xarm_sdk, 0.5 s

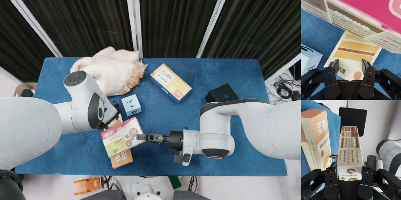R 317 21 147, 9 99 -8, -11 9 99, 40. L 400 164 65, -15 -14 -98, -75 67 1, 46. Camera 188 -13 874, 37 0 -93, 1 -100 0
right.set_servo_cartesian([317.4, 21.2, 146.5, 94.5, 6.5, 175.5])
right.set_gripper_position(402)
left.set_servo_cartesian([400.5, 163.8, 65.3, 179.2, -11.8, -131.6])
left.set_gripper_position(464)

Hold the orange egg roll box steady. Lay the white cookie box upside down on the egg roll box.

right.set_servo_cartesian([318.4, 63.3, 98.2, 93.0, 0.0, 177.8])
right.set_gripper_position(8)
left.set_servo_cartesian([404.4, 163.0, 55.6, 180.0, -12.0, -131.7])
left.set_gripper_position(463)
